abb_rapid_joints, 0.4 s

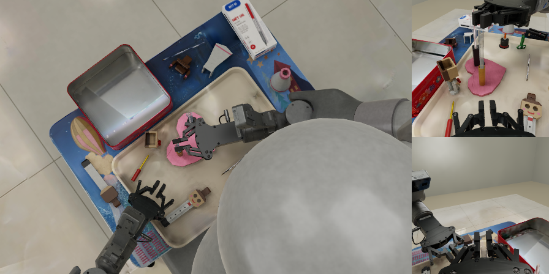R joints -1 25 -53 -62 24 -49 30, 267 28 161, 38 92 3, 92 -38 0, 9. L joints -9 45 81 -62 -31 -47 -14, 227 120 67, 38 -86 -35, -91 -41 0, 9. Camera 107 74 1241, 13 -9 -99, -59 -81 0
T_ROB_R: MoveAbsJ [-0.6,25.1,-53.3,-62.0,23.7,-49.0,29.7], vmax, fine, tool0;
T_ROB_R: g_MoveTo 9.3;
T_ROB_L: MoveAbsJ [-9.3,44.8,81.0,-61.5,-31.3,-46.8,-13.7], vmax, fine, tool0;
T_ROB_L: g_MoveTo 8.9;

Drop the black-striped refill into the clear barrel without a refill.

T_ROB_R: MoveAbsJ [-3.6,31.2,-52.3,-70.5,24.5,-46.7,28.5], vmax, fine, tool0;
T_ROB_R: g_MoveTo 8.4;
T_ROB_L: g_MoveTo 8.2;
